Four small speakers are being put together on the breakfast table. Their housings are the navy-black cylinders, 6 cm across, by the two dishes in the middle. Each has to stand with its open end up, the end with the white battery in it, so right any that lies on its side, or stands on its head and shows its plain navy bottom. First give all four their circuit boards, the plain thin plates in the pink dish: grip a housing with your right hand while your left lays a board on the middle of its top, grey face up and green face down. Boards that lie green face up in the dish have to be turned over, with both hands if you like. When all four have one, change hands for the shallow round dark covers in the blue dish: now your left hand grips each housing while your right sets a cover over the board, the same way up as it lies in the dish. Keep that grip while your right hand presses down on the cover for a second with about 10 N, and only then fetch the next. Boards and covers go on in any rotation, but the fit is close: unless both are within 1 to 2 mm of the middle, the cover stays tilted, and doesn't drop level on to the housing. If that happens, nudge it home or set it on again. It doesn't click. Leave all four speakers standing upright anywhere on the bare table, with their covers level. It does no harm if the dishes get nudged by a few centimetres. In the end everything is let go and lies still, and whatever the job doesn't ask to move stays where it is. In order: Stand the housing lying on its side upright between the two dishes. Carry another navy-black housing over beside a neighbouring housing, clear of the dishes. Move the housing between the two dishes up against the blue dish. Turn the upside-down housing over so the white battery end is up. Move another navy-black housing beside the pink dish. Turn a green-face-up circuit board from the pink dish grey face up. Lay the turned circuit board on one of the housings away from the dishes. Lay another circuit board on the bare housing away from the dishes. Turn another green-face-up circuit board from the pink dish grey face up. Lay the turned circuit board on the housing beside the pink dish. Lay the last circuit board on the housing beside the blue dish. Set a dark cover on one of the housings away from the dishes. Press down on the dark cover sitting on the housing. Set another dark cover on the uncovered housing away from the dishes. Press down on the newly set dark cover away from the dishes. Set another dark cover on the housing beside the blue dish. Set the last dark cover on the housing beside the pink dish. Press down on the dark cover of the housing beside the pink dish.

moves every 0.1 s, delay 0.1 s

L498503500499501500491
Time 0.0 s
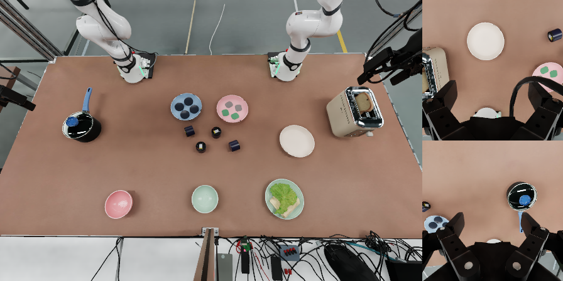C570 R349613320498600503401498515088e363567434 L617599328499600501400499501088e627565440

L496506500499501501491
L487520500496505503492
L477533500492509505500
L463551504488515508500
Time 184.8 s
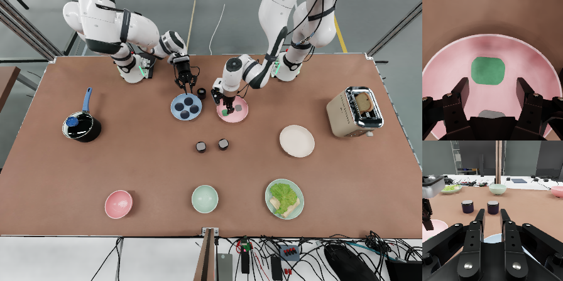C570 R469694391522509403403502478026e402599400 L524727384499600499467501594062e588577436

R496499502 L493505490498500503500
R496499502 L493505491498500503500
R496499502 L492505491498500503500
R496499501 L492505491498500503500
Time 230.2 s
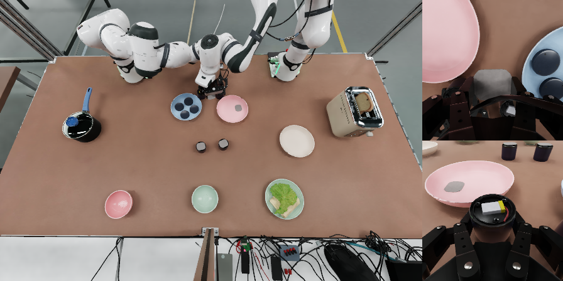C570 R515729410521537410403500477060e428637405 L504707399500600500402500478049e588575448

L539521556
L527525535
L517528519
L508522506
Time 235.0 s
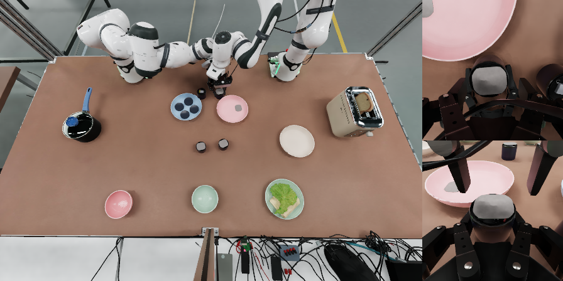C570 R515729410521537410403500477060e428637405 L514716411498600501400498494067e593572450

R500498500500500500523 L540495478499539498500
R500498500500500500523 L541496480499540498500
R501496501500500500513 L539495481499541499500
R504491507 L537495481499542499500
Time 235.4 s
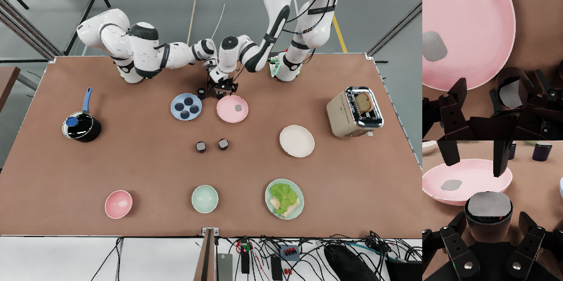C570 R513731409521537409403499477083e428637405 L524716403500600501406500533067e597570447

R504488511 L536495481499542499500
R501482526 L536496481499542500500
R497476539 L535496481499542500500
R494474544 L535497481498541500500
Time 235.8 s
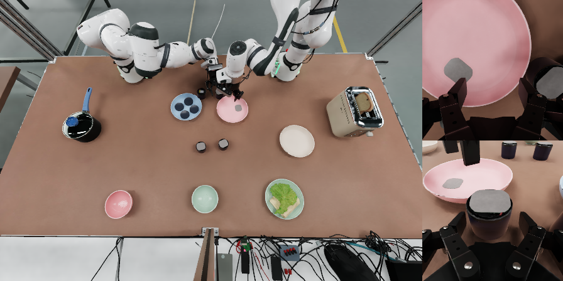C570 R513729413522537410403499476083e429636407 L532716396501600502428499570067e601569445

R492474545 L534498482498540500500
R485480531500507499500 L529506486498534500500
R477485518501512499500 L525514489498528500500
R461491508501521499500 L517523494498519500500
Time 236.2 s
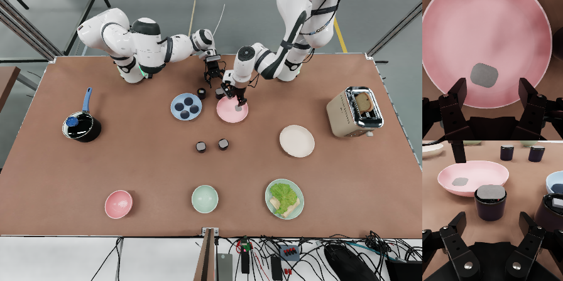C570 R509724424519536409402500479083e432636410 L540718390502600502458499591067e602569443

R448495504501528500500 L511530498498511500500
R445497503502530500500 L506532500499505500500
R449499505502530501500 L503533501
R466500505503523501500 L502525501
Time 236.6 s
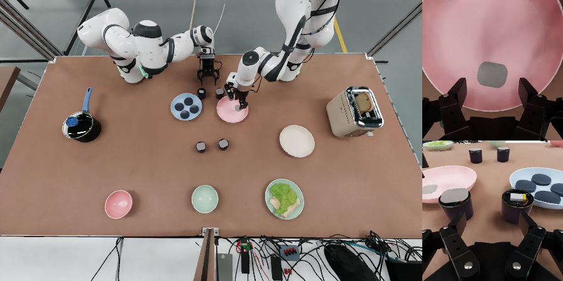C570 R492723424496535406400502505083e433640411 L543724390500600501467499594067e600570442

R479500505503516501500 L501517500
R491499504503510501500 L499509499
R496497503502507501500 L498505499
R499496503502505501500 L498503499
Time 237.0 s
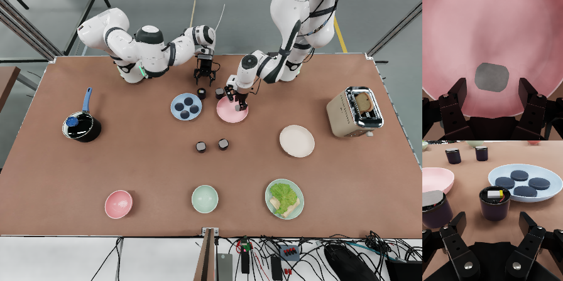C570 R487724424487536408401501515083e433644411 L543727390501600501467500594067e596572441

R500495503502505501500 L498504499
R500495504502504501500 L498504499
R500495504502504501500 L498504499
R499495504502504501500 L498504499
R499495504502504501500 L499504500
R499495504502504501500 L499504499
R500495504502504501500 L500504499
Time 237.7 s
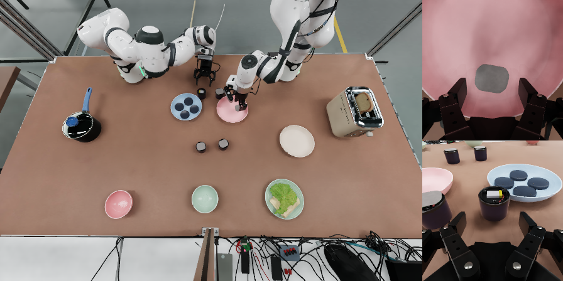C570 R487724424486536408401501515083e433644411 L543727390501600501467500594067e596572441

R500495504502504501500 L500503499
R500496503502504501500 L500503499
R500497503502503501500 L499503499
R500498503502503501500 L499502499
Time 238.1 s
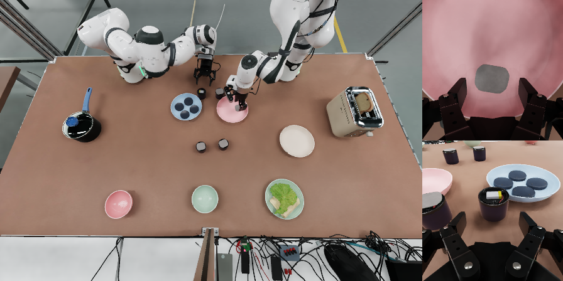C570 R487723424485536408401501517083e433644411 L543728390501600501467500594067e596572441

R500498503502503501500 L500502499
R500498502 L500503499
R500498502 L500503500
R500498502 L500503500
R500498502 L500503500
R500498502 L500502499
R500498502 L500502499
L500502499
L500502499
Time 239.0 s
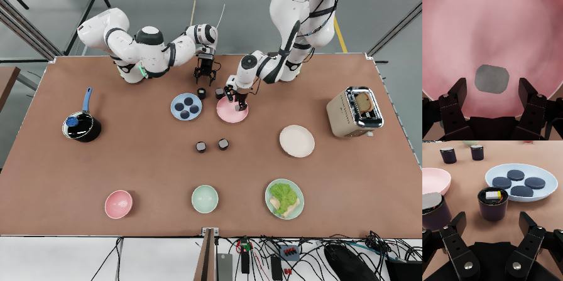C570 R487723425482538409402501519083e433645411 L543728390501600501467500594067e595572441

L500502499
hold
hold
hold
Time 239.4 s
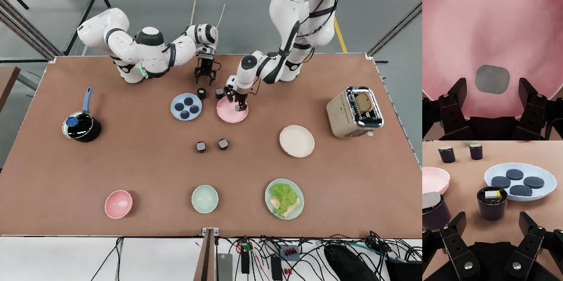C570 R486723425482538409402500520083e433645411 L543728390501600500467500594067e595572440

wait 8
R500500498 L500501501
R500501496 L500502501
R499504489 L500506501
R497507481 L500510500
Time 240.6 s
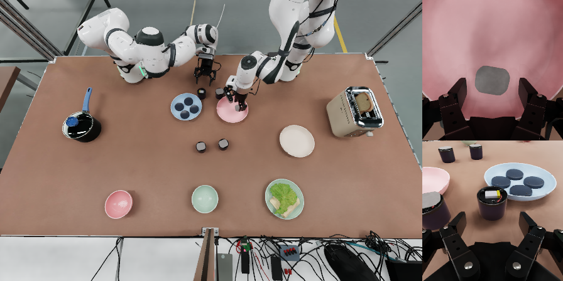C570 R486723425482538409402500520083e433646410 L543728390501600500467500594067e594573440

R496511473 L501513499
R496513468 L501513499
R497515467500497498500 L501511499
R499514468500495498500 L500508499
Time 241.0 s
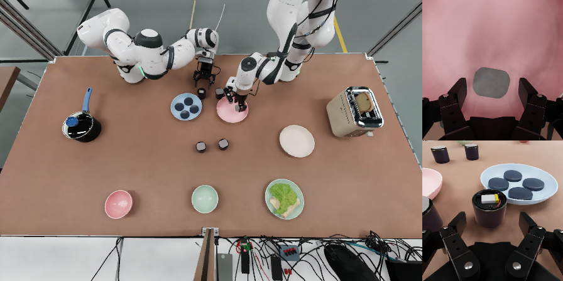C570 R484726417478537410403499524083e430646407 L543732390501600501467500594067e592574439

R500510474500495498500 L499507498
R502506480500494498500 L499506498
R504502488499494498500 L499505498
R506499493499494498500 L500505499
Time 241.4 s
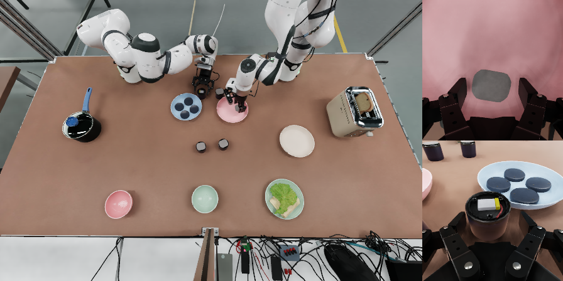C570 R482729411477538410403498524083e427647404 L543733390501600501467500594067e591575439

R507498496499494498500 L500504499
R508498496499494498500 L500504499
R508497496499494498500 L500502499
R508497495499494498500 L499502499
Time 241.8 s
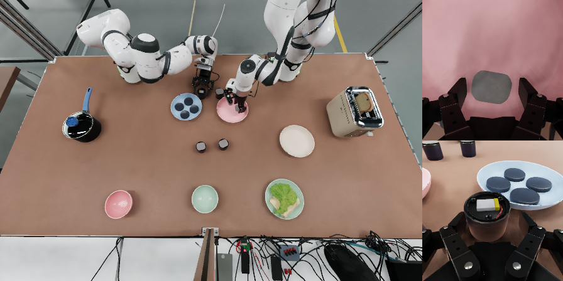C570 R482730411477538410403498524083e427647403 L543734390501600501467500594068e590575438

R508497495499494497484
R508497495499494497484
R507497495499494497485
R506497495499495498500
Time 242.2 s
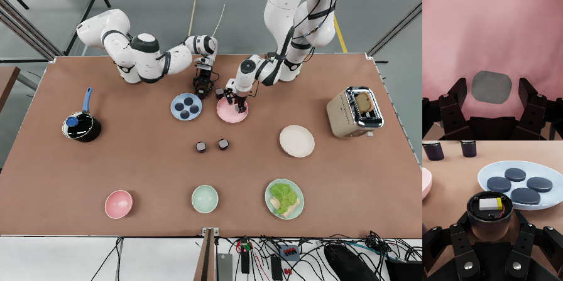C570 R482730411478538410403498523067e427646403 L543734390501600501467500594068e590575438

R506497495499495498500
R506497495499495498500
R506497495499495498500
R506497495499495498500
R506497495499495498500
R504498495499496499500
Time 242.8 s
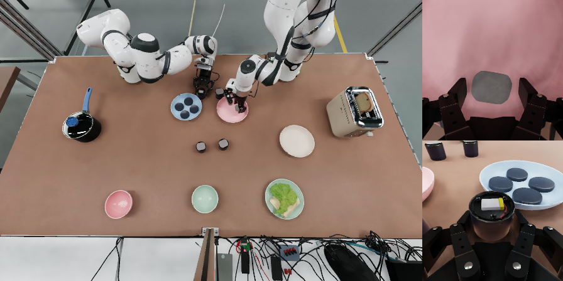C570 R483730411480538410402499522067e427646403 L543734390501600501467500594068e590575438

R502498497 L500501499499500500490
R501499498 L500501499499500500490
L500501499499500500490
L504500500e500500501
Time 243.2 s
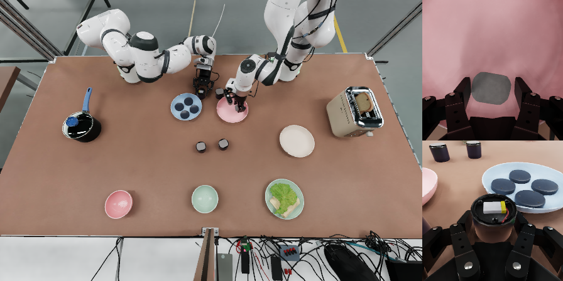C570 R483729410482537409402500519067e427644403 L542734390500600500467500594058e590575438

L505500500
L505500500
L505500500
L505500500
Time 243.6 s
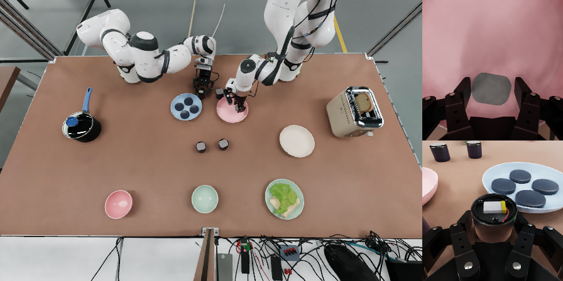C570 R484729410482538409402500519067e427644403 L542734390500600500467500595058e590575438

L505500500
L505500500
L505500500
L505500500
L505500500
L505500500
R500500500500500500494 L505500500500500499494
R500500500500500500494 L505500500500500499494
R500500500500500500495 L505500500500500499494
L507499500
